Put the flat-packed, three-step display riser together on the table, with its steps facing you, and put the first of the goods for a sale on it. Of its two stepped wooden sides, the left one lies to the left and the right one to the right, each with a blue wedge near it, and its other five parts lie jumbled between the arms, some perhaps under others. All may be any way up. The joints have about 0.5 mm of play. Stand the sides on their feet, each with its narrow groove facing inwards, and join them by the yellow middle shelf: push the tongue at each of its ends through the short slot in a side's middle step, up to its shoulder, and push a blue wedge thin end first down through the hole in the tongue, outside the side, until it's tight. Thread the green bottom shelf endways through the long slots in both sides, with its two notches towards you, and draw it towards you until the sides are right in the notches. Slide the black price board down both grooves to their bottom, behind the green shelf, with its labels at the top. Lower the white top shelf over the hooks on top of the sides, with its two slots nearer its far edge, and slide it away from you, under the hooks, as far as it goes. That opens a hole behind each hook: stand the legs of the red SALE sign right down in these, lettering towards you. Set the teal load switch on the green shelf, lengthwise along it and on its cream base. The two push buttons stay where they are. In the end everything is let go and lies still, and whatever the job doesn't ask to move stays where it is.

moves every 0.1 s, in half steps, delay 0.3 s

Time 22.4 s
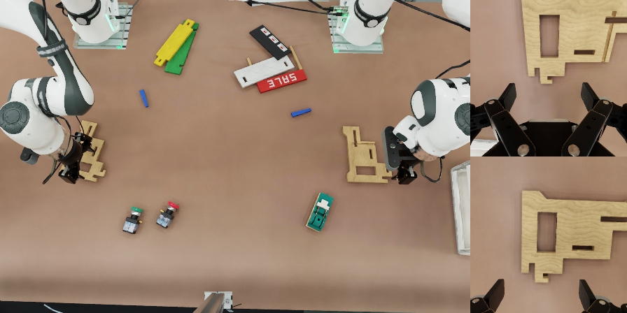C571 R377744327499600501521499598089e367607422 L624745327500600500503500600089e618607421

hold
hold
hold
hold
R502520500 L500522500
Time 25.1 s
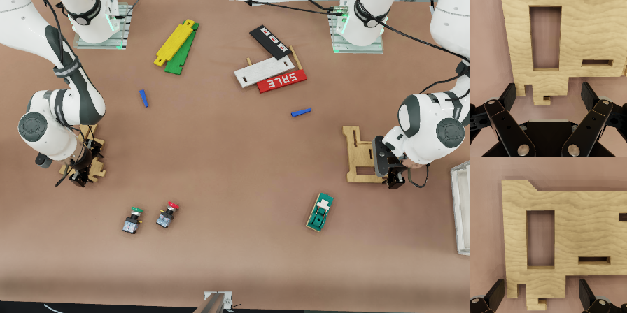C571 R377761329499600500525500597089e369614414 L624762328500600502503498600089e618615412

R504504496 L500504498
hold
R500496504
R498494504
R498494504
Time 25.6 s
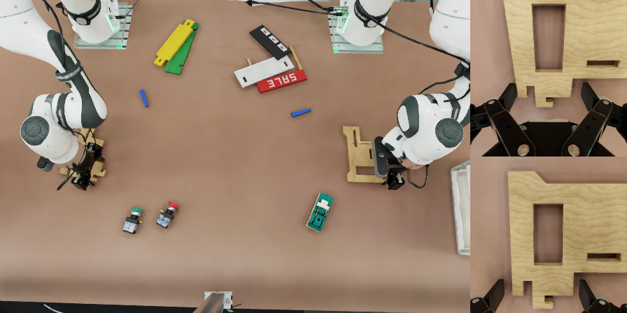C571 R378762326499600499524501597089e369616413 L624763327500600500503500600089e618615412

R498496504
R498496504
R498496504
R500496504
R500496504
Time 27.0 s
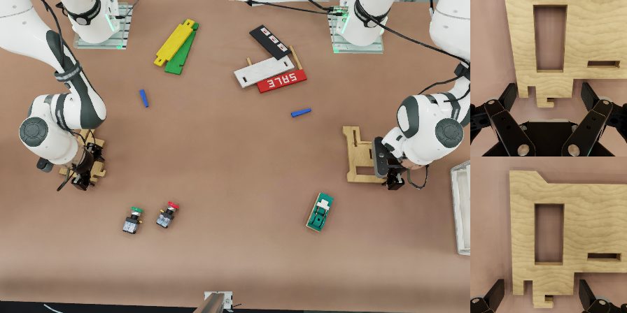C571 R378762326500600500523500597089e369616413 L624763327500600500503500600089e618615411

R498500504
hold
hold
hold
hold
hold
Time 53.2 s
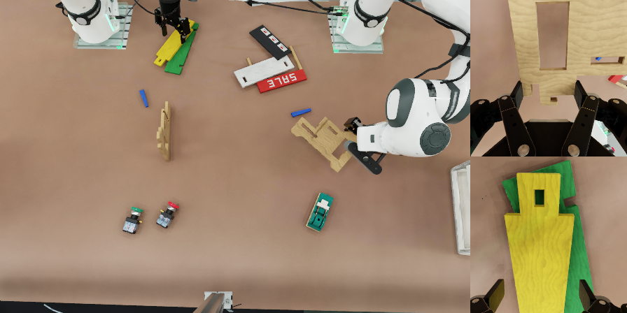C571 R436758461495594467584486448089e386593471 L593736351491590542424467556071e610607421

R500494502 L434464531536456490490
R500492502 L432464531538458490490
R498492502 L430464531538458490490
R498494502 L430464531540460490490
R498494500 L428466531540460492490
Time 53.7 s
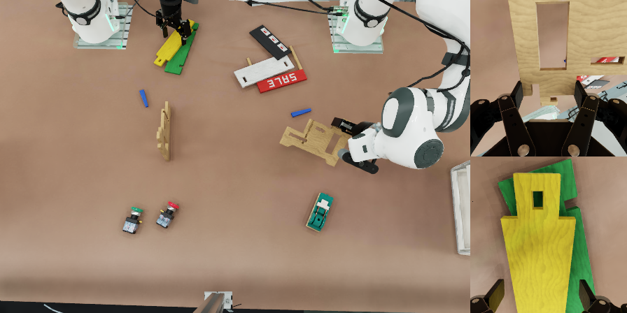C571 R436760461494594468584487448089e388594471 L582732357482580557410463524071e608611417

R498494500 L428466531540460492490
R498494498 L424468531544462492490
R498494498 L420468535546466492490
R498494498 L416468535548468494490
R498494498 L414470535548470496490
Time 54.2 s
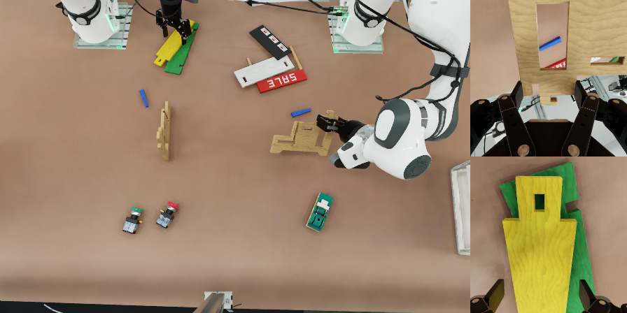C571 R436760462495594468585487448089e388594471 L570728363471567568406465494071e607615413

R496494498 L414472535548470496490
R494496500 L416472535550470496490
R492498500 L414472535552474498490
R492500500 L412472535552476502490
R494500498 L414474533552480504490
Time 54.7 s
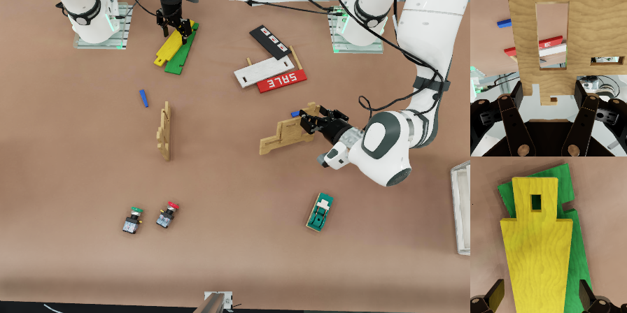C571 R437759462495594468584486448089e388594471 L556726370458547578409475466071e605621408

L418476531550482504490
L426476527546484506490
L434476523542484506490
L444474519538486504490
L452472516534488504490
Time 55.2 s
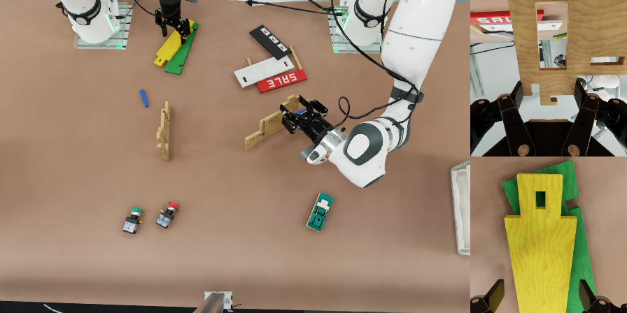C571 R435759462495594467584487448089e387594471 L538725377445520581416489446071e602630403

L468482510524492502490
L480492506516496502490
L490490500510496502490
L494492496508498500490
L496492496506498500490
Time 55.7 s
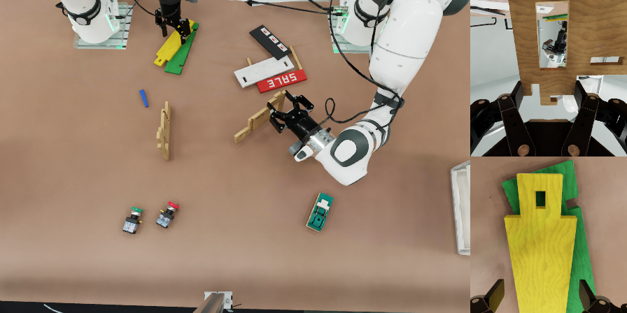C571 R435759462495594467584487448089e387594471 L529726381440503580420498440071e601636400

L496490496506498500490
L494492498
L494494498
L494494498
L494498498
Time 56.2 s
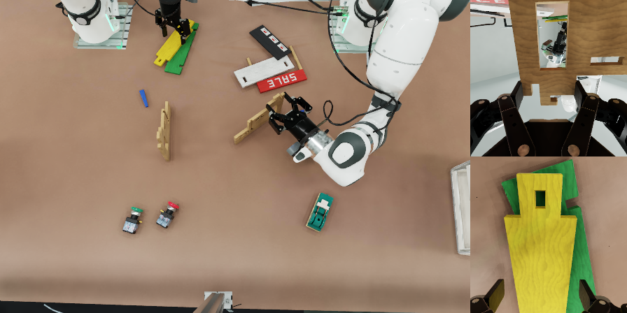C571 R435759462495594467584487448089e387594471 L529729381439502579421499439071e601639399

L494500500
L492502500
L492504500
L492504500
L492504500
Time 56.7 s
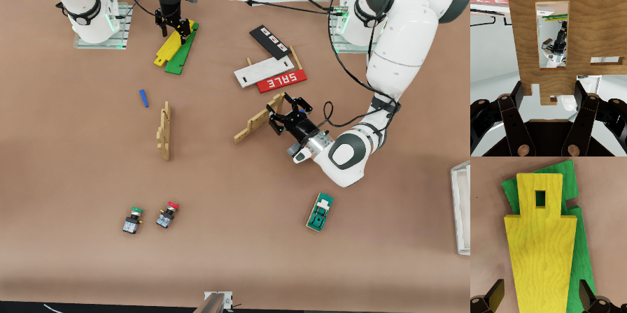C571 R435759462495594467584487448089e387594471 L529729381439501579421499439071e601640398

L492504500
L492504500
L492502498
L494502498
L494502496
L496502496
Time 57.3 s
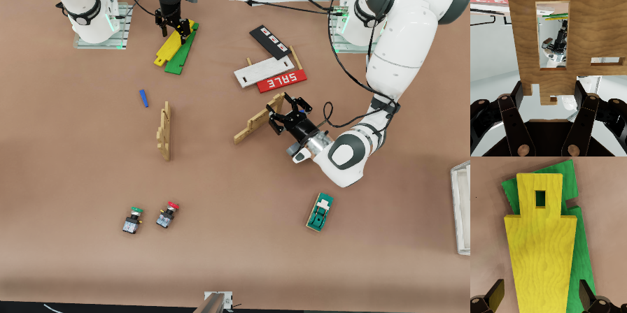C571 R435759462495594467584487448089e387594471 L529729381439500580420499439071e601641398

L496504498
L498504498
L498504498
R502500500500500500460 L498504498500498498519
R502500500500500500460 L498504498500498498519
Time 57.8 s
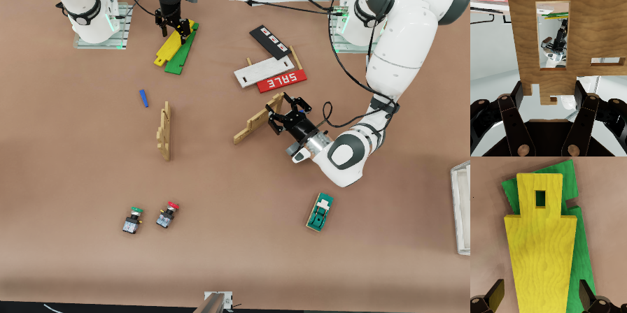C571 R435759462495594467584487448089e387594471 L528729381439499579421500439071e601641398

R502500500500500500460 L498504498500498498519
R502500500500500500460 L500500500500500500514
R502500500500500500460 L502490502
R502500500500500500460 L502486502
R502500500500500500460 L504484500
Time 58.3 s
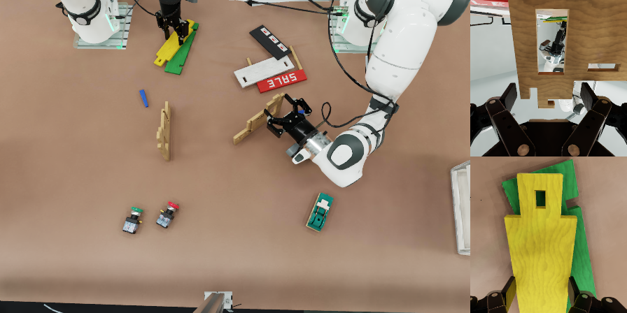C571 R435759462495594467584487448065e387594471 L528731381438501579421501438088e601641398

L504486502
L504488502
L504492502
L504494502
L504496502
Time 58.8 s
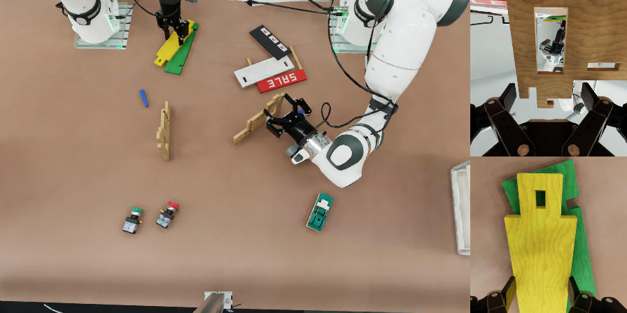C571 R435759462495594467584487448065e387594471 L527730381439500579421501439089e601642398

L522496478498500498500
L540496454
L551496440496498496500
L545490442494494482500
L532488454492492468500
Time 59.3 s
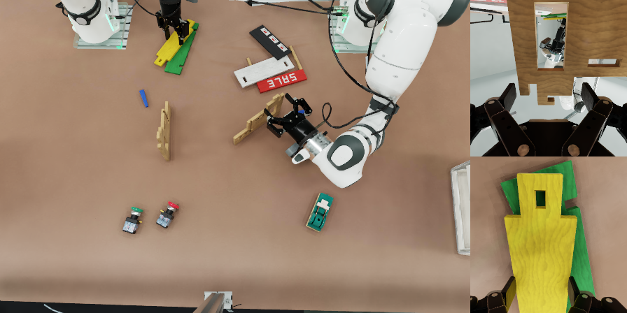C571 R436759462495594467584486448065e387594471 L528729380439499579421500439089e602641398

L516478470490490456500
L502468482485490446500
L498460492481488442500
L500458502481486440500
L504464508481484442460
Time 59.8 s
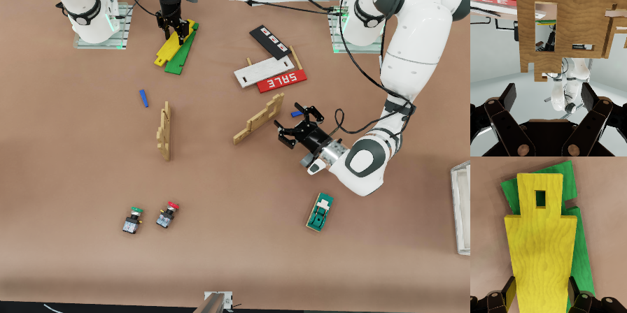C571 R436759462495594467584486448065e387594471 L534726369434506575425505434089e605639398

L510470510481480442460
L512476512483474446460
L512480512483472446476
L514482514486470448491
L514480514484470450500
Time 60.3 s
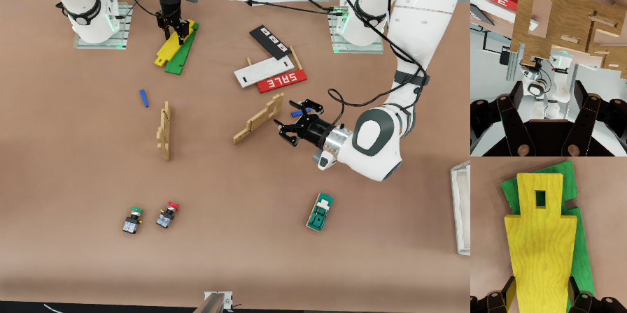C571 R436759462495594467584486448065e387594471 L532717363433537565438521424065e602619411

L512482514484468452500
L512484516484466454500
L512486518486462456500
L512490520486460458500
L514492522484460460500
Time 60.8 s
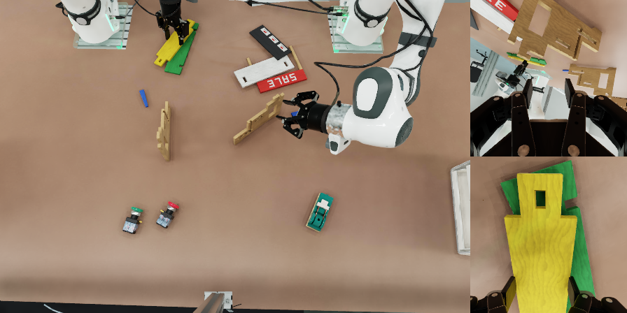C571 R436759462495594467584486448065e387594471 L531713362436560547462529412048e602605427

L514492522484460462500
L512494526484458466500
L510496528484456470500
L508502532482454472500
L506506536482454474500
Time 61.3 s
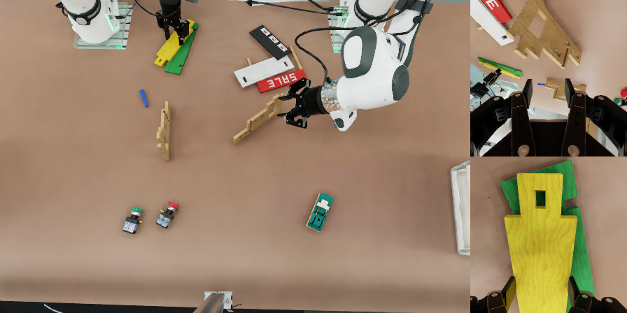C571 R436759462495594467584486448065e387594471 L530712363443578526493527404048e605596442

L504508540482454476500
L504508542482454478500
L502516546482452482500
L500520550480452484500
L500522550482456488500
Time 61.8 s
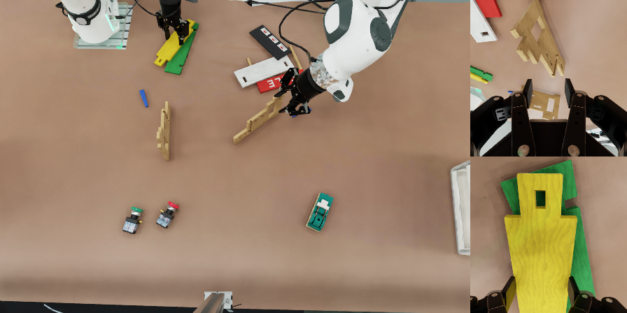C571 R436759462495594467584486448065e387594471 L530714367452588502527517405048e608592454

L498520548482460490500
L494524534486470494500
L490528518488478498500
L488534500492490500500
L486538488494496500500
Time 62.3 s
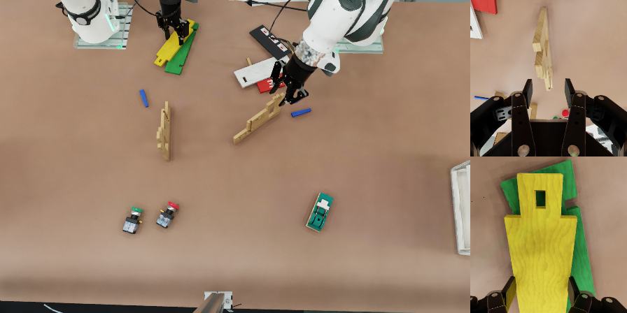C571 R436759462495594467584486448065e387594471 L529721375465592481555504417048e607591459

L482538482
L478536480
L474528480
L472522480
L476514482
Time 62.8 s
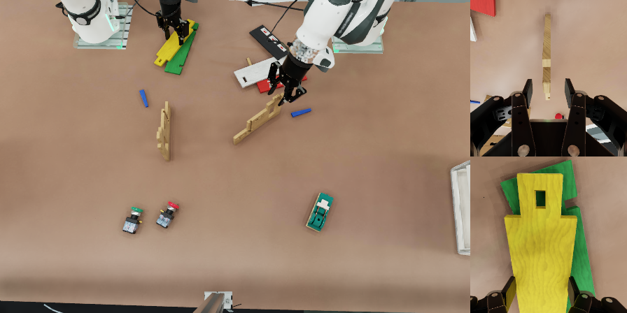C571 R436759462495594467584486448065e387594471 L529726377467591476561501421048e605592457

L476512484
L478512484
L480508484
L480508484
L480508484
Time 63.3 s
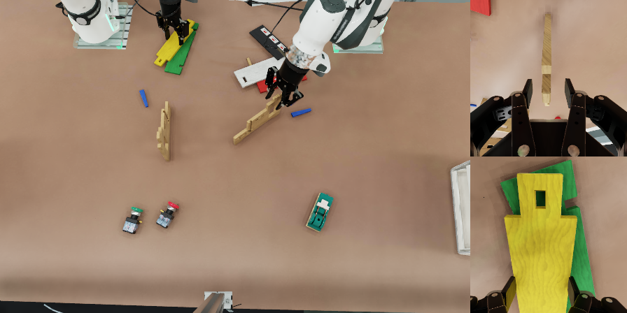C571 R436759462495594467584486448065e387594471 L527731376468591476562501422048e601594453

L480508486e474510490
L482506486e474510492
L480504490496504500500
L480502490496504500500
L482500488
